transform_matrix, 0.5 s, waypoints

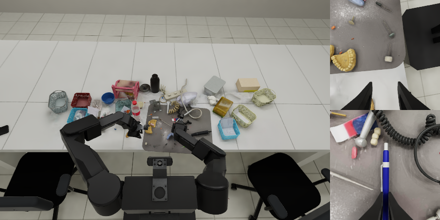R 508 -142 16, 37 -8 -93, -25 -97 -1, 7. L 422 128 113, -7 -40 -91, -98 18 -1, 34. Camera -140 4 1212, 57 -3 -82, -2 -100 3
right matrix: 0.898 -0.245 0.365 0.508 -0.232 -0.969 -0.080 -0.142 0.374 -0.013 -0.928 0.016; gripper: 0.007
left matrix: -0.169 -0.983 -0.070 0.422 -0.896 0.183 -0.404 0.128 0.410 -0.005 -0.912 0.113; gripper: 0.034

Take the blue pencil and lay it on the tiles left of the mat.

right matrix: 0.899 -0.233 0.371 0.499 -0.218 -0.973 -0.083 -0.143 0.380 -0.007 -0.925 0.017; gripper: 0.000
left matrix: -0.175 -0.982 -0.076 0.423 -0.896 0.191 -0.402 0.127 0.409 -0.002 -0.913 0.113; gripper: 0.035
